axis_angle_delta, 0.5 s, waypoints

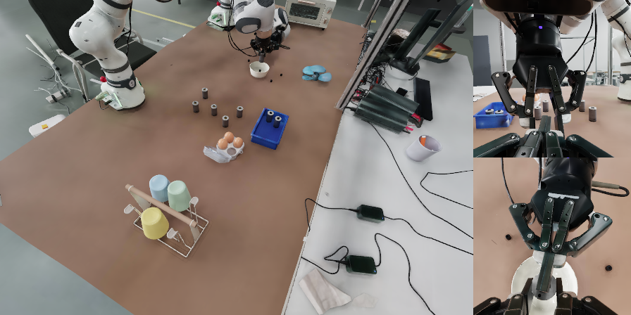R 472 52 134, -7 49 -87, 98 17 1, 30. L 472 64 153, -5 -100 5, -100 4 -4, 0. Camera 832 -1083 769, -21 54 -82, 89 45 6

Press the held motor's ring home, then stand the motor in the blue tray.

right position: -0.1 -0.8 0.0; rotation: 0.38 0.88 0.29 1.0; gripper: 0.0
left position: -1.3 1.9 3.4; rotation: 0.94 0.30 0.18 7.8; gripper: 0.0
